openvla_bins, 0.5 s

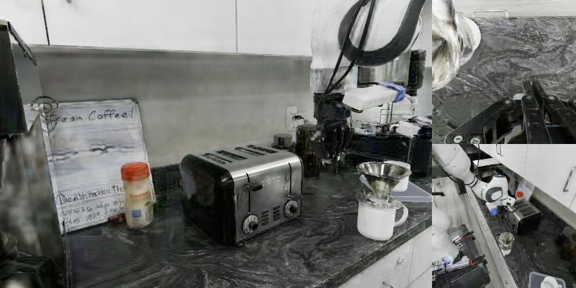R 259 52 590, 11 96 27, -85 23 -47, 7. Camera 375, -3 -98 -21

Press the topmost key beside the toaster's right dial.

92 154 130 146 123 115 4
